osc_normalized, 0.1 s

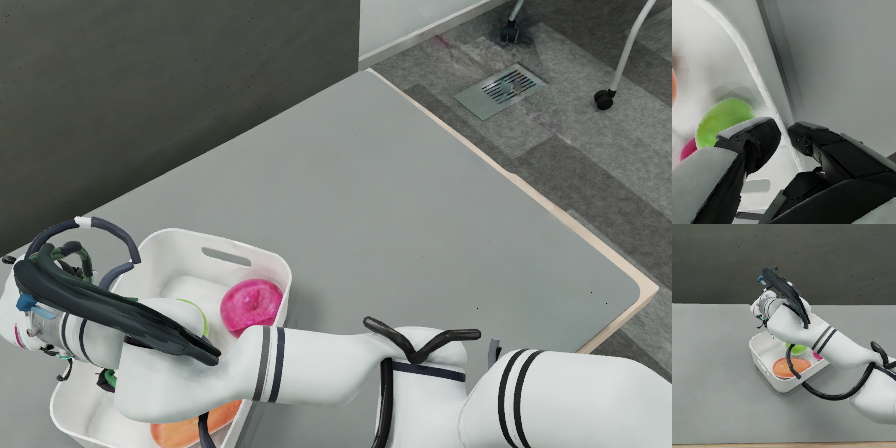R 577 32 79, -2 -40 -92, 100 -4 -1, 3, tips 27 53 153, 25 81 158, 8 64 88, -10 70 89, -30 71 85. Camera 161 222 766, 28 -54 -79, -88 -47 0

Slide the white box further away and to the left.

[0.000, 0.010, 0.003, 0.000, 0.000, 0.000, 1.00, 0.000, 0.000, 0.000, 0.000, 0.000, 0.000, 0.000, 0.000, 0.000, 0.000, 0.000, 0.000, 0.000, 0.000, 0.000]
